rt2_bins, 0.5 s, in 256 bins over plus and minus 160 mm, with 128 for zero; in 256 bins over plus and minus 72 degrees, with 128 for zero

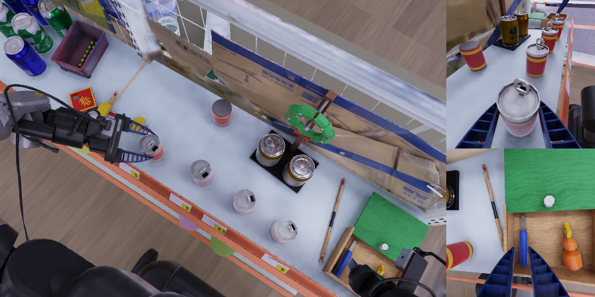R 321 -275 68, 36 23 -90, -6 -96 -26, 20. L 311 289 58, 36 -87 -35, -92 -39 0, 52. Camera 201 4 843, 25 15 -96, 52 -85 0

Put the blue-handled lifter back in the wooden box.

0 128 128 128 128 128 128 206 128 127 123 128 128 128 152
